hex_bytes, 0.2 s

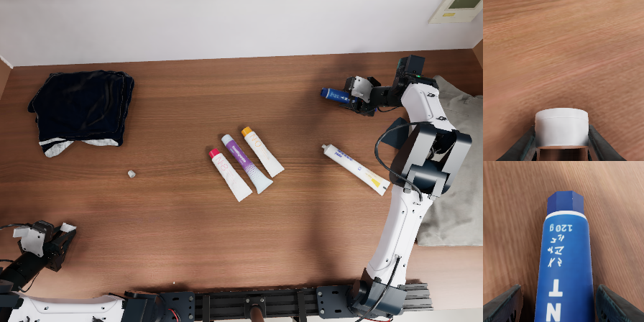R 322 774 514, -62 66 41, 25 -34 91, 49. L -473 778 102, 28 58 76, 94 -2 -34, 33. Camera 796, -1 93 36, 100 1 0

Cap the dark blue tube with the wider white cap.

7FA7FB81980080080077187F7FD7C57FA8027FCBB2
